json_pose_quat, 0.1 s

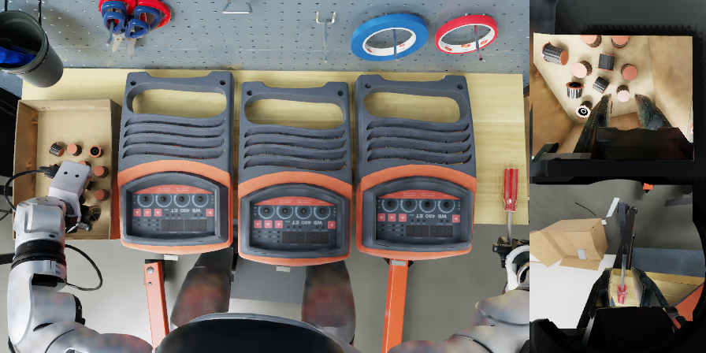R 130 -437 17, 32 -21 -92, 5 98 -21, 27. L 162 346 31, 8 -3 -100, -22 -97 1, 34. Camera 153 0 855, 10 2 -99, 3 -100 -2
{"right": {"position": [0.130, -0.437, 0.017], "rotation": [0.165, 0.007, 0.980, -0.107], "gripper": 0.027}, "left": {"position": [0.162, 0.346, 0.031], "rotation": [0.011, 0.993, -0.113, 0.043], "gripper": 0.034}}

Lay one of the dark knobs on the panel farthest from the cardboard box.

{"right": {"position": [0.130, -0.435, 0.020], "rotation": [0.167, 0.009, 0.980, -0.106], "gripper": 0.028}, "left": {"position": [0.161, 0.346, 0.023], "rotation": [0.009, 0.992, -0.115, 0.040], "gripper": 0.033}}
